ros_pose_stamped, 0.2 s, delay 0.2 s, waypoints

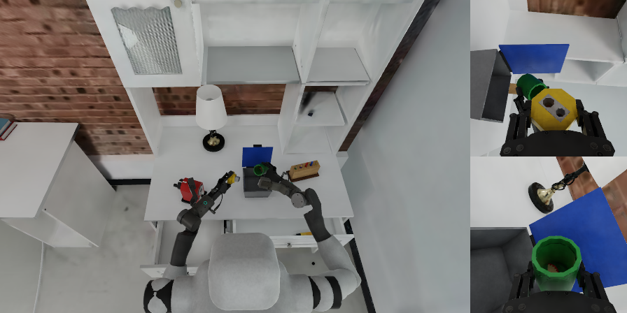R 552 -125 149, 78 55 -31, 54 -32 78, 52. L 481 22 197, 76 -65 -3, 7 4 100, 54. Camera -96 25 1195, 57 -2 -82, -2 -100 1
right_pose: {position: {x: 0.5519, y: -0.1254, z: 0.1491}, orientation: {x: 0.569, y: 0.575, z: 0.580, w: 0.100}}
right_gripper: {position: 0.0519}
left_pose: {position: {x: 0.4813, y: 0.0223, z: 0.1971}, orientation: {x: 0.640, y: 0.324, z: 0.266, w: 0.644}}
left_gripper: {position: 0.0541}

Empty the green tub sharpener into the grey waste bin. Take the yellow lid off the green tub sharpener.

right_pose: {position: {x: 0.5513, y: -0.1259, z: 0.1485}, orientation: {x: 0.575, y: 0.570, z: 0.579, w: 0.097}}
right_gripper: {position: 0.0115}
left_pose: {position: {x: 0.4836, y: 0.0369, z: 0.2032}, orientation: {x: 0.622, y: 0.360, z: 0.252, w: 0.648}}
left_gripper: {position: 0.0137}
